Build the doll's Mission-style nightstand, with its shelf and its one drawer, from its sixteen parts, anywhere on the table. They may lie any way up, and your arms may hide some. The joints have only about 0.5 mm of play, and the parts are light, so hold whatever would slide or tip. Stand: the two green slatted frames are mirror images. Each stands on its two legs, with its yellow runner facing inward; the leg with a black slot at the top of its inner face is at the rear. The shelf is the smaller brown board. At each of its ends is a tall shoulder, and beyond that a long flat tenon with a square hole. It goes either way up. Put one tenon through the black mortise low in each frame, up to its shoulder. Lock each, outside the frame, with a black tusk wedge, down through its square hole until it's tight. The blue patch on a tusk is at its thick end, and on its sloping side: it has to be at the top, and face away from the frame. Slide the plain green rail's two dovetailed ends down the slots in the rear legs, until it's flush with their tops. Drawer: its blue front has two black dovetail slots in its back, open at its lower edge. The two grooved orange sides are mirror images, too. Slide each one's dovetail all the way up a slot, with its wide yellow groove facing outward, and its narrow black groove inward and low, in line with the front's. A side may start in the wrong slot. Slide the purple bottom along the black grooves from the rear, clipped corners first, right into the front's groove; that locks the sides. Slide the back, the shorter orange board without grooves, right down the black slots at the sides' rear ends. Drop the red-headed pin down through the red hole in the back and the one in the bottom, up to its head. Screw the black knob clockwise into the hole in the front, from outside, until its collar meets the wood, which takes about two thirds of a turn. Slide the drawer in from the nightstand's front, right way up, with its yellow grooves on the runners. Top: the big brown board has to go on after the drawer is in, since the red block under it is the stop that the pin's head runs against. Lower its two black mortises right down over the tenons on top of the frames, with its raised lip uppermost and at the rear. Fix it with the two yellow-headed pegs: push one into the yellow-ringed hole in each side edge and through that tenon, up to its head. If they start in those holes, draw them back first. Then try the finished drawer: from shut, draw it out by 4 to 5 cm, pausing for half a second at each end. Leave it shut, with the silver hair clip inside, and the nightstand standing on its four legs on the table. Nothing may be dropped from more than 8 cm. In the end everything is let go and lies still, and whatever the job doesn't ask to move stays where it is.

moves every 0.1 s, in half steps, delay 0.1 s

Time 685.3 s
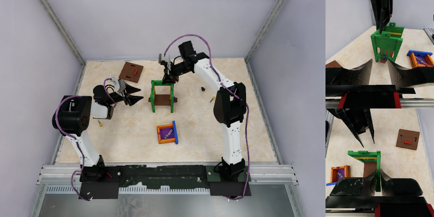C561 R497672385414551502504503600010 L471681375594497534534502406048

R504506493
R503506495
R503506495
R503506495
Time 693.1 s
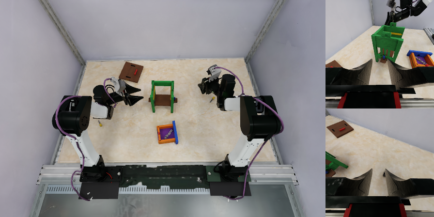C561 R555692397457528586589501545040 L471681375594497534534502406048

R550524522516536506500
R545520516512532503500
R537516510509526504500
R529510507509522501500
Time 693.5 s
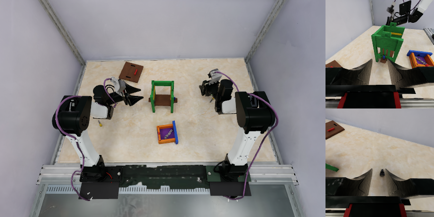C561 R558697400464524590593501537040 L471681375594497534534502406048

R527510503509518501500
R523516501504516501500
R524518500503516502500
R523518498503516502500
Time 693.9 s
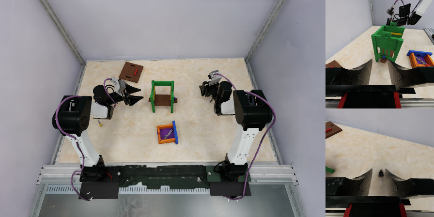C561 R559699400465522591593500536040 L471681375594497534534502406048

R523516498504516501500
R521514497503514499500
R521506497503514499500
R521500497503514499500
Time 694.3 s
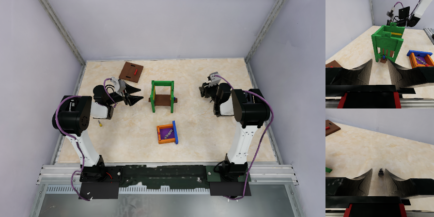C561 R559702401465522591594501535040 L471681375594497534534502406048

R521498497503514499500
R521500497502514501500
R521502497500514500500
R518500498500512500500
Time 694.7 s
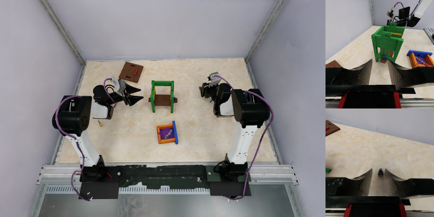C561 R560702400467521592594500533040 L471681375594497534534502406048

R514498500502510501500
R509496501502506501500
R504494501
hold
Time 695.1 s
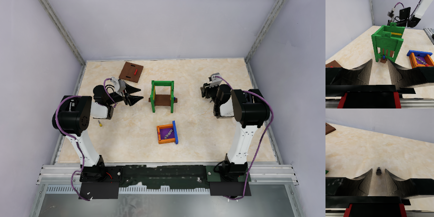C561 R561702400471521594596500529040 L471681375594497534534502406048

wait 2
R498510499
R499518497
R499526497
R501528498
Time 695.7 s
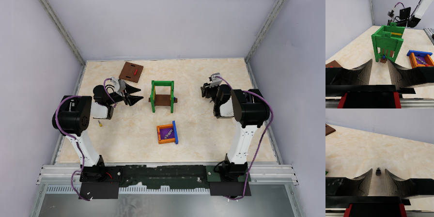C561 R562702400472520594596500529040 L471681375594497534534502406048

R499528497
R501522498
R500522500
R501528498
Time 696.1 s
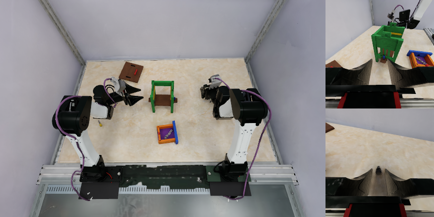C561 R562705400472520594596500529040 L471681375594497534534502406048

R499528497
R499520497
R500512500
R500508500
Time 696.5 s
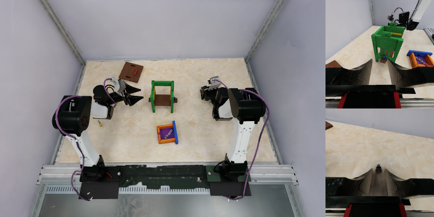C561 R562707400472520594596500529040 L471681375594497534534502406048

R500508500
R501510498
R501512498
R501510498
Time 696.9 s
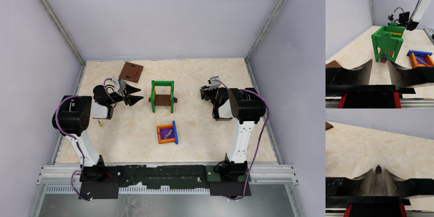C561 R562707400472520594596500529040 L471681375594497534534502406048

R498508499
hold
hold
hold
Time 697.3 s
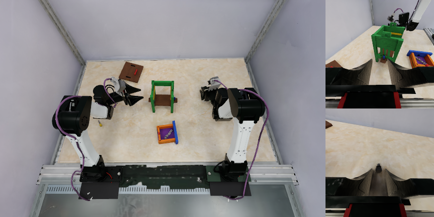C561 R562708400472521594596501529040 L471681375594497534534502406048

R499500502500500500469
R499500502500500500469
R499500502500500500478
R500498500500500500491
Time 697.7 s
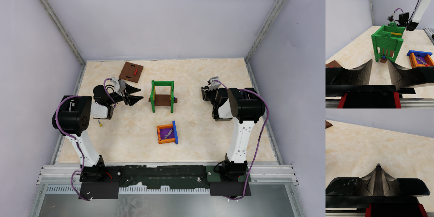C561 R562709400472521594596501529019 L471681375594497534534502406048

R500500500500500500491
R500500500500500500490
R500482500
R500464500
R500446500
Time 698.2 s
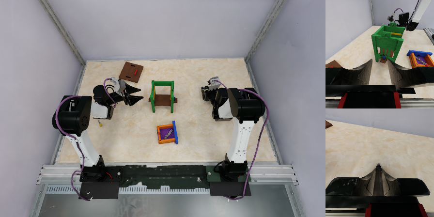C561 R562709400472521594596501529019 L471681375594497534534502406048

R500430500
R500436500
R500456500
R501482498
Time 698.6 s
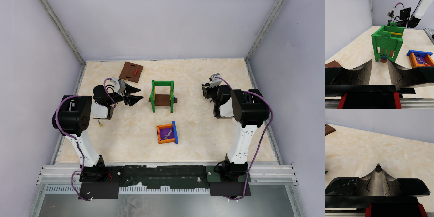C561 R562700400472519594596500529019 L471681375594497534534502406048

R501494496
R501490498
R501486498
R500484500
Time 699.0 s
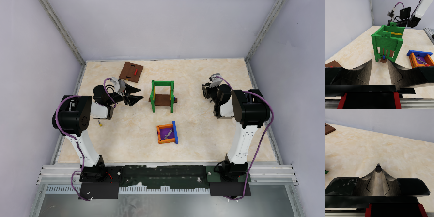C561 R562702400472522593596501529019 L471681375594497534534502406048

R500482500
R499484502
R502492501
hold
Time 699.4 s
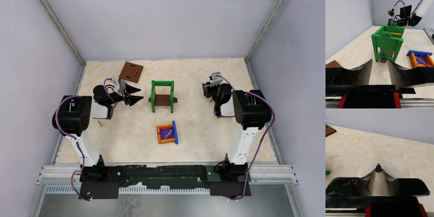C561 R562699400472521594596500529019 L471681375594497534534502406048

R500504500
hold
hold
L483476496500500500485
L466452489500500500485
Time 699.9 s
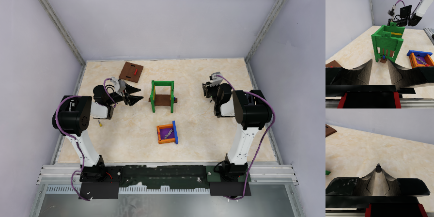C561 R562700400472521594596501529019 L471681375594497534534502406044

L450416481499500502489
L438382470
L464388457495492504500
L493414450487486506500
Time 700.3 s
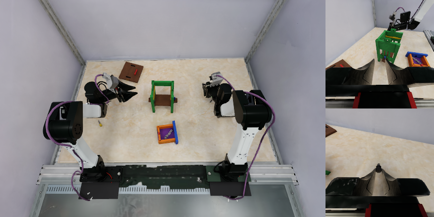C561 R562700400472521594596501529019 L463669374593496537537503407034

L521446447476474508500
L536470447467464509500
L541490453463454512500
L539498459462446513500
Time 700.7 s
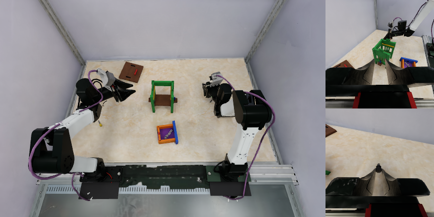C561 R562700400472521594596501529019 L467655365590500544544500410034

L534510467461442515500
L531518472460440517500
L526522479462438518500
L526512483466438515500
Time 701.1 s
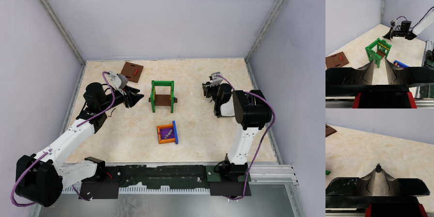C561 R562700400472521594596501529019 L478655354577518561563490423034

L526494486472436513500
L526482486478434512500
L529482486479432510500
L532488488478430512500
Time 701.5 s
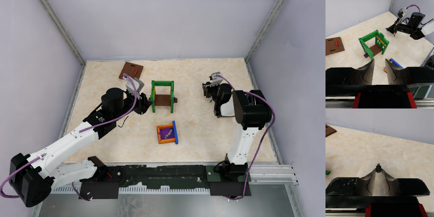C561 R562700400472521594596501529019 L486657349563532570577488437034

L534504489476430510500
L534512485477428513500
L534516482478430512500
L536518478481430511500
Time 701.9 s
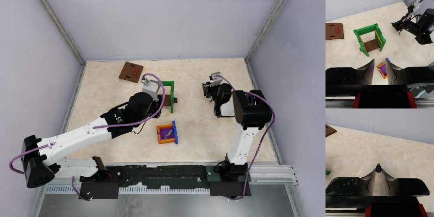C561 R562700400472521594596501529019 L497659344541547578590490459034

L533526476483432510500
L532534473483436510500
L513526480490448508500
L511532481492452509500
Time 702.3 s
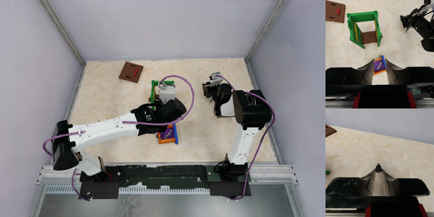C561 R562700400472521594596501529019 L509667338514560579599495486034

L511536481493454507500
L513522487498464506500
L513538487499470504500
L504548491501474506500
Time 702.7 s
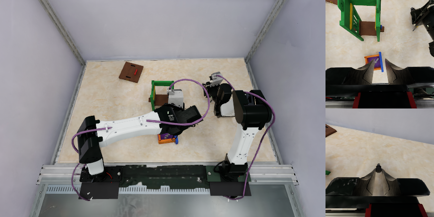C561 R562700400472521594596501529019 L512675335499566575600500502034

L506532499505480503500
L509540504507486500500
L506540506510492499500
L505538511511494498500
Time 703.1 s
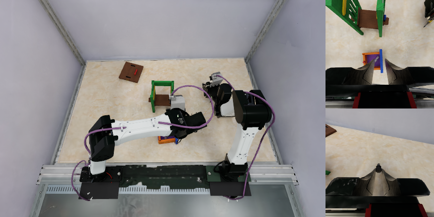C561 R562700400472521594596501529019 L513683334492568573600502509034

L505544511511496498500
L507534512511496498500
L507528512511496498500
L507520512511496498500
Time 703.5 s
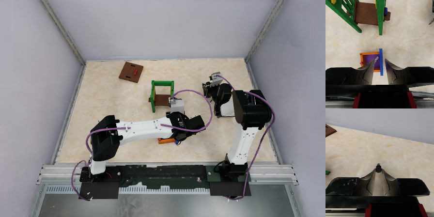C561 R562700400472521594596501529019 L513690334492568573600502509034

L505518511513496499500
L501518510512496501500
L499518509511496502500
L499516509511496502500
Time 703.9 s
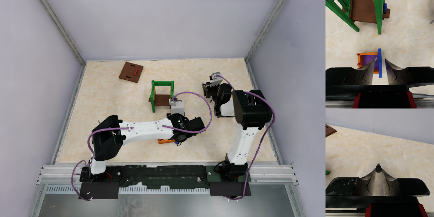C561 R562700400472521594596501529019 L514694334493568573600501510034

L498516511511496502500
L496512509511496502500
L496506509512496501500
L496500509512496501500
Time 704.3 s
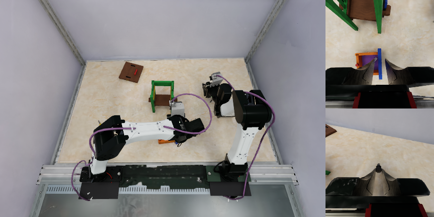C561 R562700400472521594596501529019 L514696334492568573600501510034

L496498509512496501500
L496496509511496502500
L496496509511498502500
L496496507511498502500
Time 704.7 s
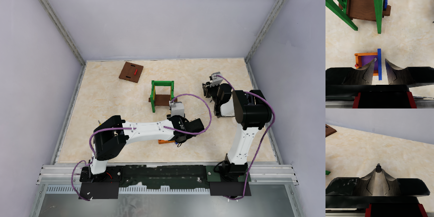C561 R562700400472521594596501529019 L514696335492566574599500510034

L497498505506498502500
hold
hold
hold
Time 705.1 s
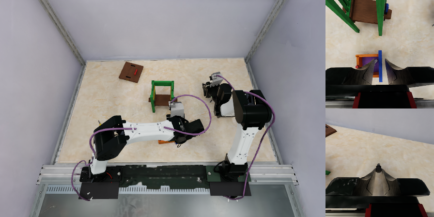C561 R562700400472521594596501529019 L513696336491564576599501511034

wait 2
L503510499
L503520499
L503526499
L501522498
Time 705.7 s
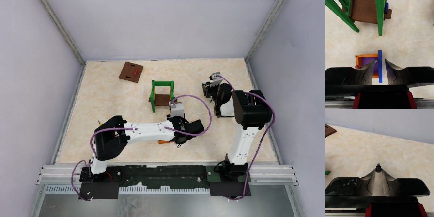C561 R562700400472521594596501529019 L514697336491564576599501511034

L501522498
L501520498
L501524498
L498526499
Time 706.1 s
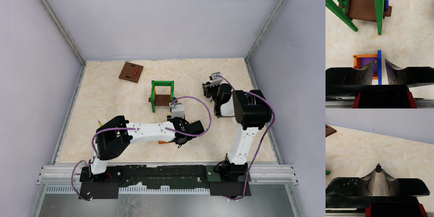C561 R562700400472521594596501529019 L514699336491564576599501511034

L498524499
L500518500
L500510500
L500508500
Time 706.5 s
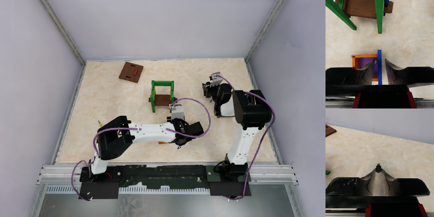C561 R562700400472521594596501529019 L514702336491564576599501511034

L498506499
L497506498
L497506498
L497506498
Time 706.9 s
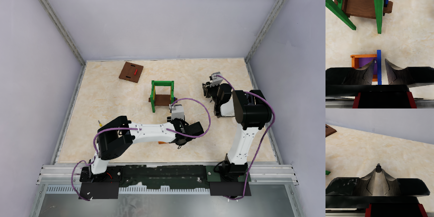C561 R562700400472521594596501529019 L514702336491564576599500511034

L498504499
hold
hold
hold
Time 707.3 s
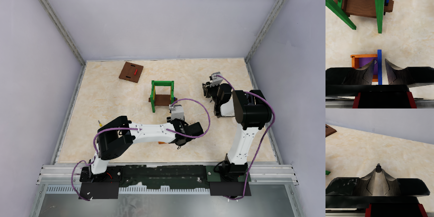C561 R562700400472521594596501529019 L514703336491564576599500511034

L500502500500500500472
L500500500500500500472
L500502500500500500481
L500500500499500502494
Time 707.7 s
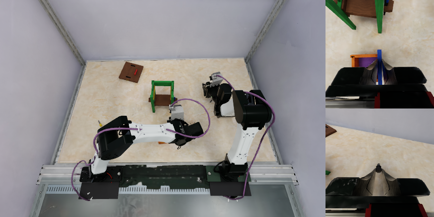C561 R562700400472521594596501529019 L514703336491564576599500511012

L498500499499500502494
L500500500499500502494
L498482499
L498466499
L498448499
L503430499
L507434500
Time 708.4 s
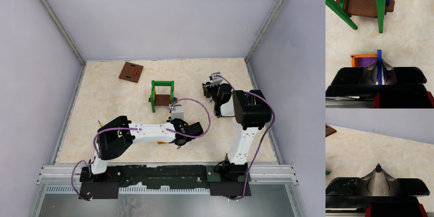C561 R562700400472521594596501529019 L513701335489564576599504511013

L507442500502500494490
L504454501502500494490
L504458501503500492490
L509456501502500489490
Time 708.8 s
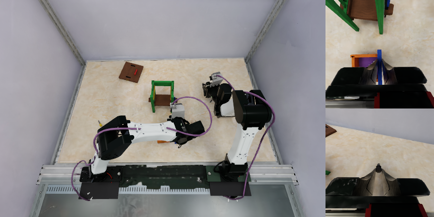C561 R562700400472521594596501529019 L513700335488564576599505511013

L509456501502500489490
L509458501502500489490
L509462501502500489490
L509474501502500494490
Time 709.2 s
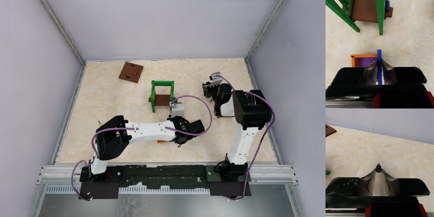C561 R562700400472521594596501529019 L513696335490564576599502511013

L504494501
L501508498
L497514498
L498514496
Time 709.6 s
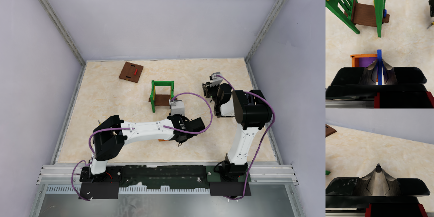C561 R562700400472521594596501529019 L514692336492564577599499512013

L497514498
L498512499
L498512499
L497512501
L498512499
L498512499
L498512499
L497508501
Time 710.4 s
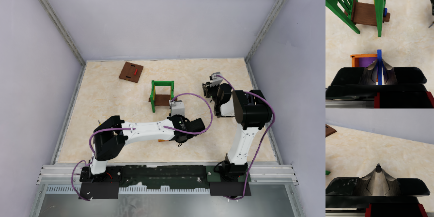C561 R562700400472521594596501529019 L514694335491564576599501511013

hold
hold
hold
R500474493502500497490 L498478503499512494490
R501450488503498495490 L497456508498524492490
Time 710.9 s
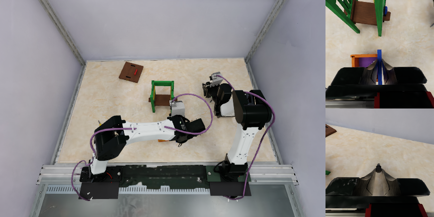C561 R562700400472521594596501529019 L514694335491564576599501511013

R488434463509492482490 L498440513498538484490
R478420439517484471490 L507412522500546476490
R467432420521478461490 L517404533500550468490
R460454413520474456490 L524412533500554468490
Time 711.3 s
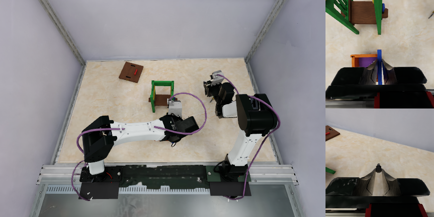C561 R561690396471517594595493531019 L511691335503568574600499497013

R457472413518472452490 L527428528500558471490
R455476412521472451490 L527438521502562472490
R454474414523470451490 L528438519503564471490
R454474414523470451490 L530432520503564466490
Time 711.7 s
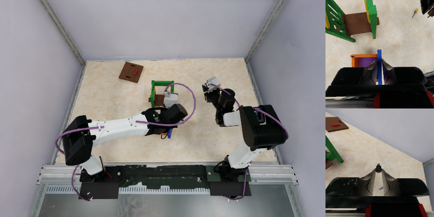C561 R556685384464514592588472539019 L510685338525570567596489475013

R456476415525470449490 L534430521505564465490
R456480415525470449490 L535432519505562465490
R456488415522470450490 L534446513508556467490
R457498413520472448490 L533458508508552470490
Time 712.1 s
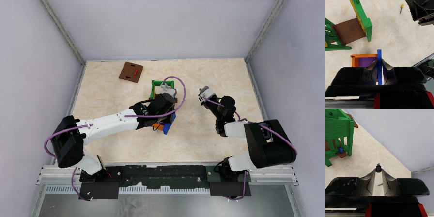C561 R549678372454510588572446543019 L510682341548570552585477453013

R457504413517472449490 L531460504511538473490
R457508413517472449490 L531454504512528475490
R461514414517474449490 L529446507514518476490
R465520416516478448490 L525448509514514478490
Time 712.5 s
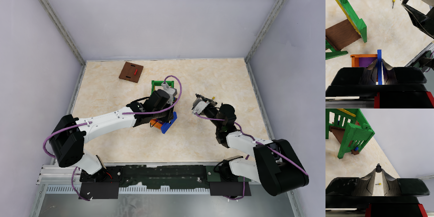C561 R542673360444508582553427543019 L511683340557569545578472444013

R466528417514478447490 L521450512513510480490
R467532420513480444490 L520450513515508481490
R470538422513482444490 L517452514514506483490
R472544423512484443490 L514460512512504486490
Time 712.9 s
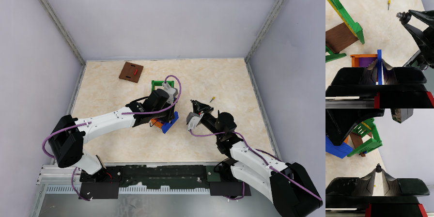C561 R535670349436508576534414538019 L513681340560567544575471441013

R475550426512484443490 L511474509507502490490
R476552428513486441490 L507490507503500495490
R475554433513486441490 L503500502
R474556434514486440490 L502504501
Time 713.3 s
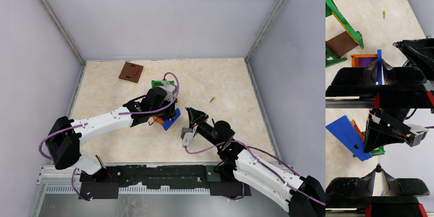C561 R526668336428513568510405529019 L514676342565561546572469438013

R476556443516488441490 L500506500
R478550449516490443490 L500506500
R491540470513496456490 L500506500
R492532480513498463490 L500506500
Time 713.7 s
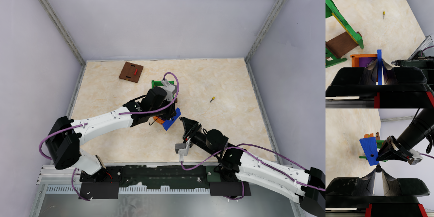C561 R520672327425523563488403521019 L514676342565561546572469438013

R491524489514498468490 L500506500
R488518489512498475490 L500506500
R483512496509498482490 L500506500
R490504508508500491490 L499506502
